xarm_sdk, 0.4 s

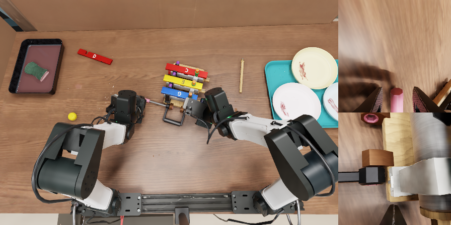R 338 -52 16, 45 41 -79, 88 -36 31, 0. L 382 165 22, 69 -16 -70, 67 -21 71, 29. Camera 63 38 795, 33 2 -95, -2 -100 -3
right.set_servo_cartesian([337.7, -51.9, 16.0, 158.4, -31.6, 79.6])
right.set_gripper_position(0)
left.set_servo_cartesian([381.9, 165.2, 22.0, 134.6, -2.1, 74.8])
left.set_gripper_position(262)

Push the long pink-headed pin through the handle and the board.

left.set_servo_cartesian([381.7, 164.9, 22.3, 134.6, -1.8, 74.9])
left.set_gripper_position(203)
